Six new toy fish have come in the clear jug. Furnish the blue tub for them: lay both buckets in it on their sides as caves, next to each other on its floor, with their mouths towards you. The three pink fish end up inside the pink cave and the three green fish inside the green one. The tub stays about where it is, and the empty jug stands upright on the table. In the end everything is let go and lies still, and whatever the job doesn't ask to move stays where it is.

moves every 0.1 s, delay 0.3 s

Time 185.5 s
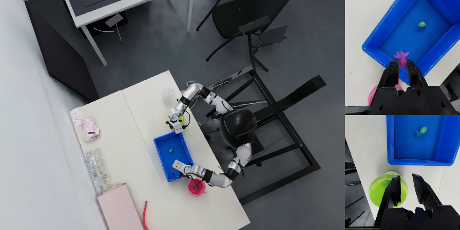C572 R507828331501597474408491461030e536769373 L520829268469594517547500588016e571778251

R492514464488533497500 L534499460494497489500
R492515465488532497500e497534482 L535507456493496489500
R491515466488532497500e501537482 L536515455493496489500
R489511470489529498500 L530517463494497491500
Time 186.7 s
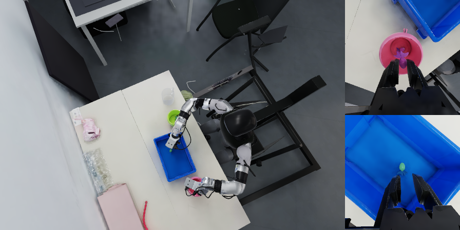C572 R504841304479586453410502544030e534790359 L543830242491599505541499591016e583770243

R500498499 L502501496
L501501499
hold
hold
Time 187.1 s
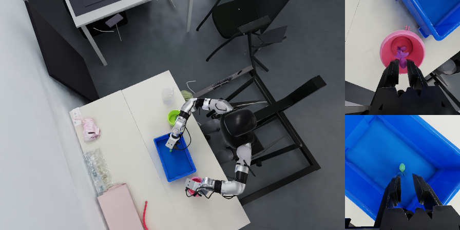C572 R504841303478585453410502544030e534790359 L543830241492600504540499592016e584770243

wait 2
R499509493500499500500 L500514500
R499518487500498500500 L500528501
R496524487 L497535502
R494525493 L494533502
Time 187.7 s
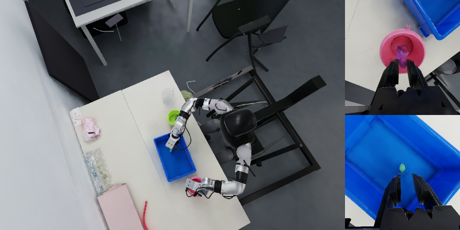C572 R504840303478585452410502544030e534790359 L544831241493600504540499592016e583771243

R494524495 L493528501
R494523496 L494524501
R495516499502499501494 L495513499500500502515
R497509502502499501494 L497505499500500501515
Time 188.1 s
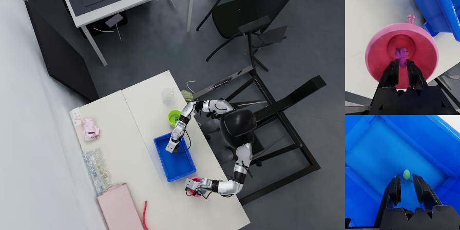C572 R504847297480585451409503542030e534793354 L544843241494600504540499592016e582777244

R499505504502499501487 L498500499500500501510
R500503502502499501487
R501503502502500500488
R501503502502500500491
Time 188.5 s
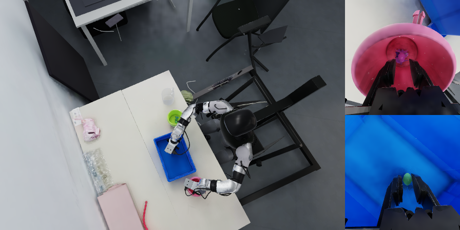C572 R502851296479585451410502543023e535794350 L543848241493600504539499592029e581781245

R501503502501500500494
R501503502501500500494
R503491505501500500504 L501487500
R505479509 L502474499
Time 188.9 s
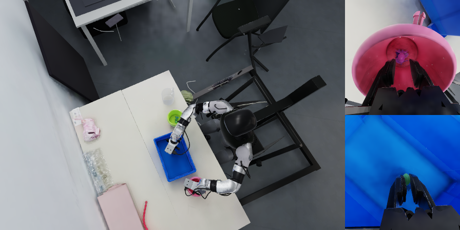C572 R502851296479585451409502542016e535794350 L543848241492600504539499592029e581780245

R506464507 L503463500
R506455500 L503461504
R505458497 L503468505
R504465496 L503476505
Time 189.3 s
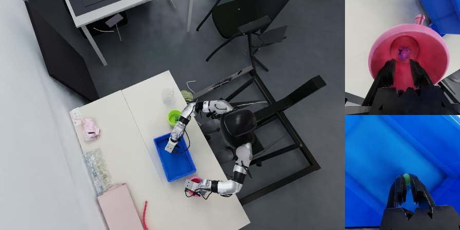C572 R502848300478586454410499543017e534792353 L543842239491600502539501592029e582777244

R503479496 L503488504
R501488497 L502495502
R500494497 L501499502
R499494497
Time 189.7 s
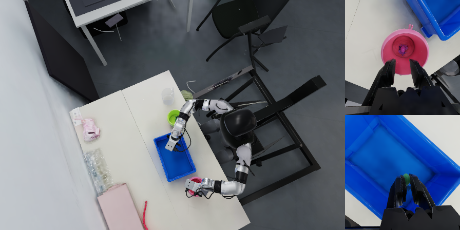C572 R503836300479586454409500542017e532788356 L543831240491600503539501592029e584771243

R499495498
R500497499
hold
hold
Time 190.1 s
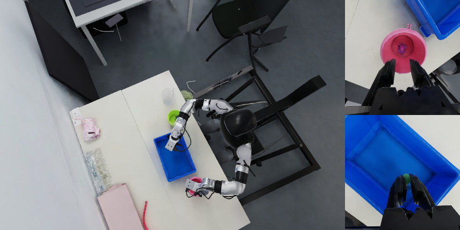C572 R503834300479586453409501542017e532787356 L544831240492600504539500592029e584771243

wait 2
R502495516501500499500
R504490532
R507487542503500498500
R511486540504499497500
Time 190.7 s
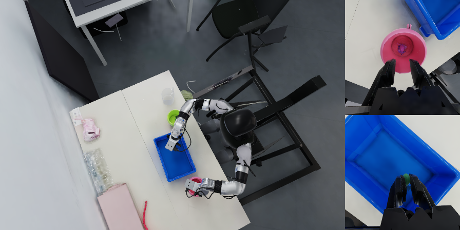C572 R503833300479585452409501542017e532786358 L544831240492600504539500592029e584770243

R511487541505500495500
R511490545507501494500
R511493544508502493500
R511495543509502493500
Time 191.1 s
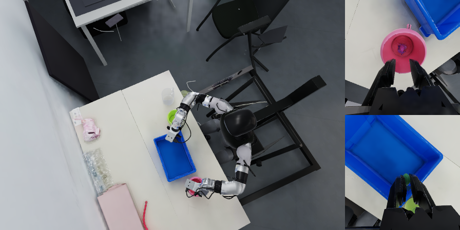C572 R504829315479588457410500544017e534782368 L544831240492600504539500592029e584770243

R510499546511502492500
R509502551514503492500
R507510553516504492500
R508515552517504491500
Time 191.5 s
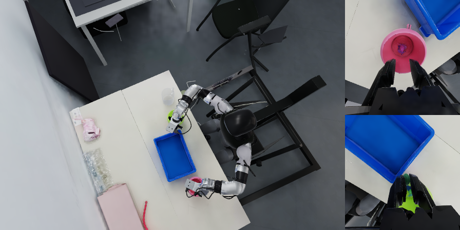C572 R506825330484592465411502546017e538775376 L544831240492600504539500592029e584770243

R506517544515504492500
R504515539514504494500
R502510525509503496500
R500506515505502498500
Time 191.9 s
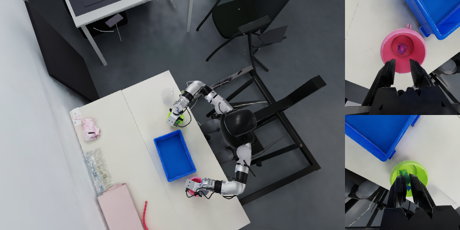C572 R509827346492598481413502548017e540771380 L544831240492600504539500592029e584770243

R499503508503502499500
R499502506
R499502505
R499502505
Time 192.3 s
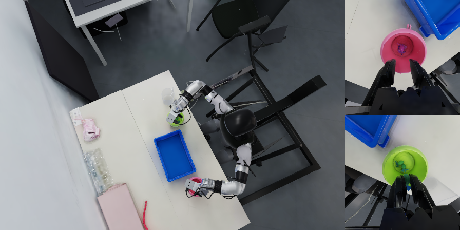C572 R510830353496599490414502550017e540771380 L544831240492600504539500592029e584770243

R499502504
R500502503
R500501502
hold
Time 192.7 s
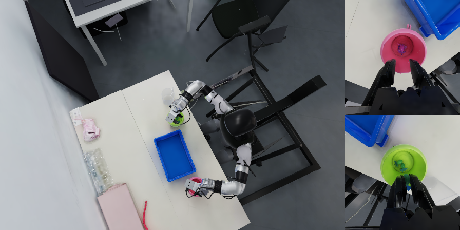C572 R510830353496599491414501551017e540771380 L544831240492600504539500592029e584770243

hold
hold
hold
R501514499 L497498495504500510500
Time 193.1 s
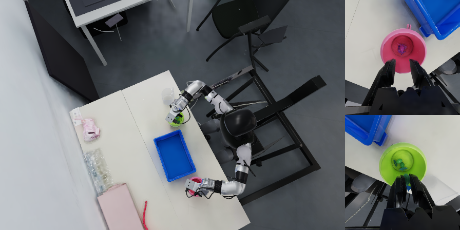C572 R510830354496600492414501552017e540771380 L544831240492600504539500592029e584770243

R502528498 L494495489507500520500
R502535497 L490493487510501528500
R499533495 L485492490510503530500
R497528496 L484492491510503529500
R497525496 L484492490510502528500
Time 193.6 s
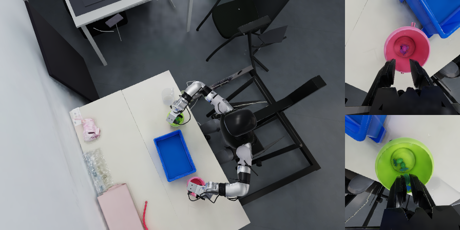C572 R511837355498600493414502551017e540774380 L544831237480598508538500593029e590771241

R497515500500500502515 L485492488509500528500
R498507501500500501515 L487492486509500528500
R498500501500500501510 L488491486508499526500
L489490485507499525500
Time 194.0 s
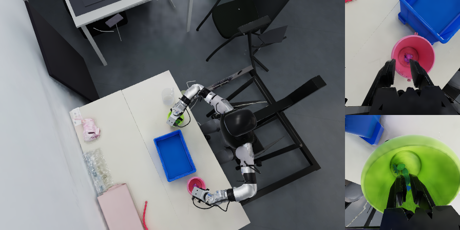C572 R511847353497600491414502551018e540780378 L541831234452585520540501592029e600772240

R500482501 L493491490504499516500
R501466502 L496493492502499509500
R503455501 L499495495500499503500
R505456497498499499500 L501498495
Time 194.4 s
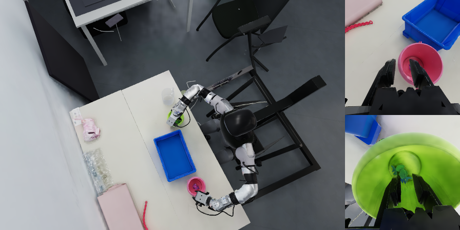C572 R510847353496600491414501552030e540780378 L538830231431567528539503592029e602776240

R500468499491497503505 L502499497
R495479500484496507505 L502499497
R490488499480495510500 L502500497
R487491495479493512500 L501500498
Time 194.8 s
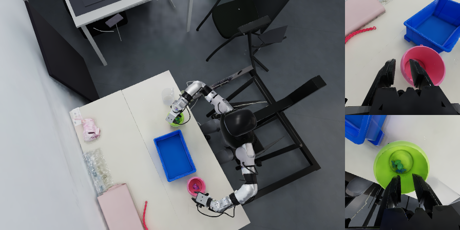C572 R509833355494599491414499552030e541772381 L537829230428563528539504592029e602777240

R486493493478493513500
R485493496479494513500
R484492496479495513500
R484492498479495513500
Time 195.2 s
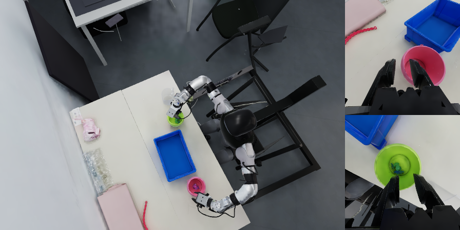C572 R507830357486595472412501548034e548768387 L537829230427563528539504592029e603777240

R484493500479496513500
R484493502478496514500
R484493502479496513500
R485493504480497513500
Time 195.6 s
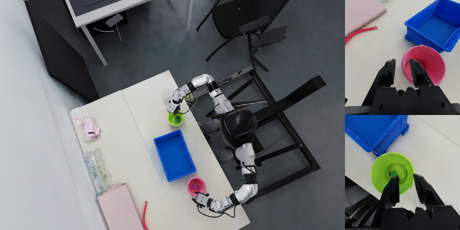C572 R503829357476583449409500542034e551768389 L537829230427563528538504592029e603777240

R488493504488499509500
R493494504494500505500
R495493502498501503500
R497495501
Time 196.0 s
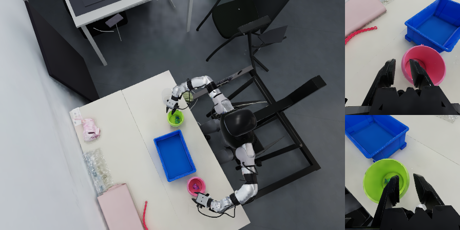C572 R499829357470565430408498538034e551774389 L537829229427563528538504592029e603777240

R497496500
R498497500
R499498501
hold
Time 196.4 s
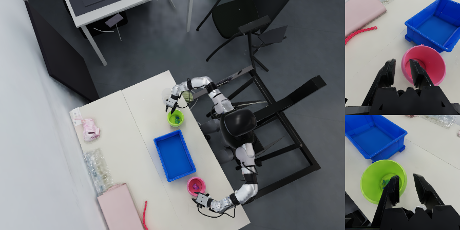C572 R498828358468562428407496537034e551775389 L537829229427563528538504592029e603777240

hold
hold
hold
hold
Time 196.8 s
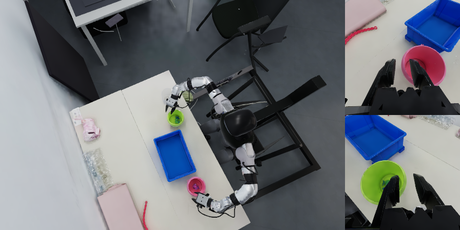C572 R498828358468562428408496538034e551776389 L537829229427563528538504592029e602777240

R497511495 L495511502
R494523489 L490523503
R493529488 L488529505
R494530492 L490528503
R497519497503500500466 L494516500498500499470
R499510500502499499466 L497508499498501499470
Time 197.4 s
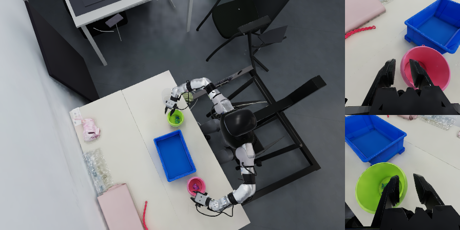C572 R497832354467560427408497539034e550779388 L535833231427562529538502593029e600780241

R500503503502499500480 L499502498498501500484
R501503501502499500485 L499501501499501500485
R502503500501499500485 L500501502499501500485
R502503499501499499485 L500502503
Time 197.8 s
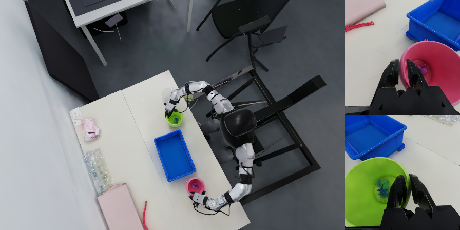C572 R495837353467561428408496539017e548784386 L533838231427562527537503593016e597785242

R502487500 L500487502
R502472500 L501471502
R501465498 L500465502
R499466494 L497466504
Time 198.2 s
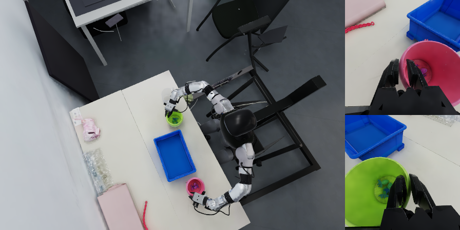C572 R495837353467561428408496539017e548783386 L532838231426562527537504593016e597784241

R498478494 L496479505
R498488496 L498489503
R498495496 L497496503
R498495498 L497495501
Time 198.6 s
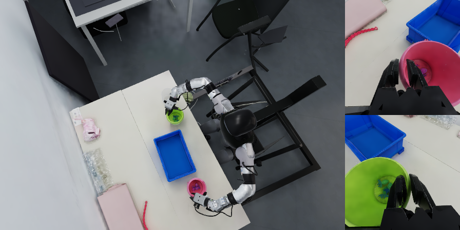C572 R496828354468563430408496538017e550776388 L533828230428564526538505592016e600778240

R498495498 L497496501
R498495498 L497496501
R498497499 L498496501
R499498499 L499497501
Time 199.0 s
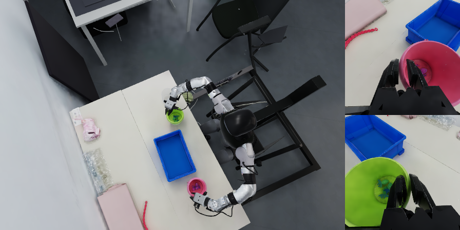C572 R496826354468563429408496538017e550775388 L533827230428564526538505592016e601777240

hold
hold
hold
hold
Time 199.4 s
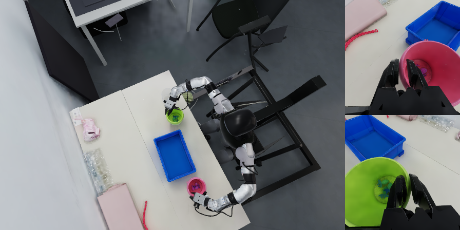C572 R495825353468562429408496539017e550775388 L533826231427563527538504593016e601776240

hold
L498485505493506506490
L496470511486512511490
L491458522479517517490
L487456532477519518490
L482456540476520519490
L480458544476520519490
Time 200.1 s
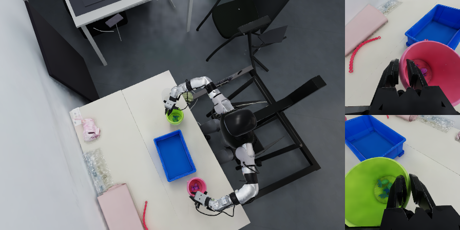C572 R495825353468562428408496539017e550775389 L532819232424559526543516589016e603773240

L480468546476520519490
L480476547475520519490
L481487545476518518490
L482492543477517517490
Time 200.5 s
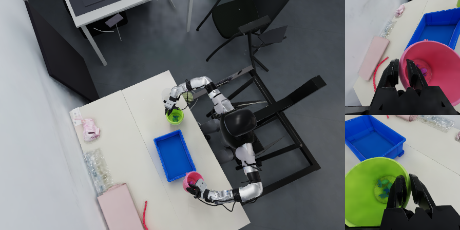C572 R495825353468562428408496539017e550775389 L525804244418549529554549569016e605768240

L485499540479515517490
L486502538479515517490
L488511536480515516490
L488517534479514516490
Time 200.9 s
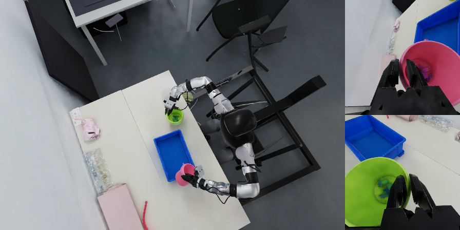C572 R495825353468562428408496539017e550775389 L519799260416541535553574541016e601770240

L491524532479514516490
L492528530479514516490
L495531526480515516490
L496534523480514515490
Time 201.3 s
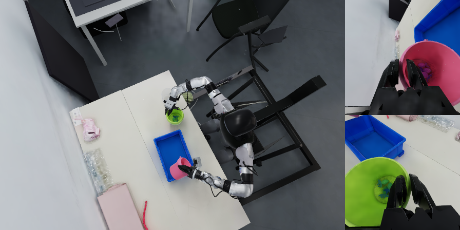C572 R495825353468562428408496539017e550775389 L514803273416534542543589514016e595776240

L499535517485511511490e490525509
L500536512490507508490e493524509
L500534505495504505490
L498530503497502504490
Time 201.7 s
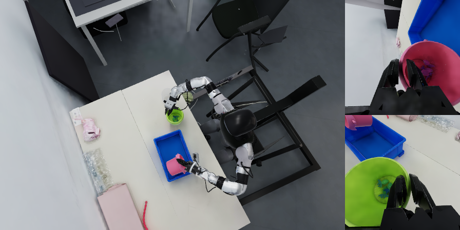C572 R495825353468562428408496539017e550775389 L512813281418529549527595488016e589784243

L501530502
L501527503
L501516503
L501508504
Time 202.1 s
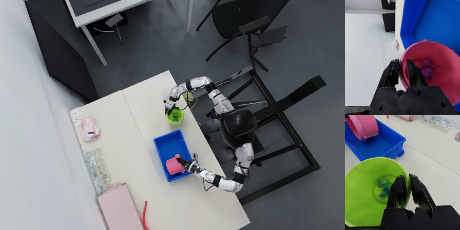C572 R495825353468562428408496539017e550775389 L512825283418528550522596482016e587791246

L502502504
L502501505
L502501505
L502501505
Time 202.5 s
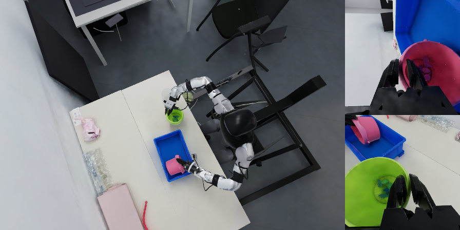C572 R495825353468562428408496539017e550775389 L511830282418529549522596482016e586793247

L502501505
L501500503
L501500503
L501500502
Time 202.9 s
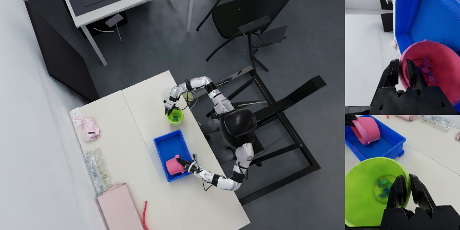C572 R495825353468562428408496539017e550775389 L512830283418528550522596481016e586793247

hold
hold
hold
R502485495502495509490 L500500500500500500518
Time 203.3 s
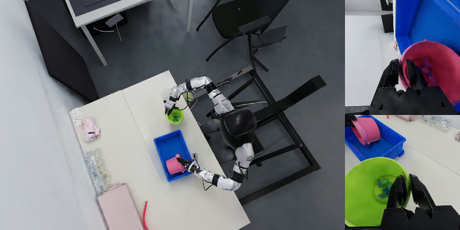C572 R495825353468562428408496539017e550774389 L512830284419528551521596481016e586793247

R503470489503489518490 L500500500500500500518
R505458476504483526490 L500500500500500500515
R506455465504481529490
R507456458504481529490 L510497499
R507458455504482529490 L521493498
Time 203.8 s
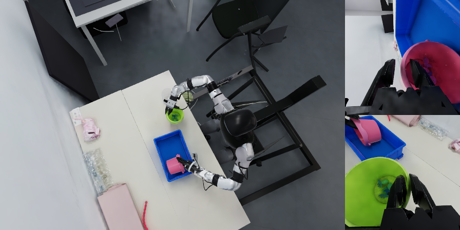C572 R496819352464559428407484532017e552770389 L512830284419528551521596481032e587793247

R507468453504483527490 L533482495
R507476453504483527490 L536473495
R506485454504484526490 L538466490
R506490455505485526490 L537465488
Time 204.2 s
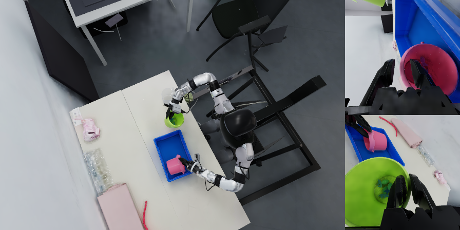C572 R498804339462550422413452512017e553765390 L517829283419529551522596481032e591791245

R506495458505486525490 L529470487
R506498459505486526490 L523476492503501500500
R506506462505486525490 L512487497
R506511464505486525490 L506494499
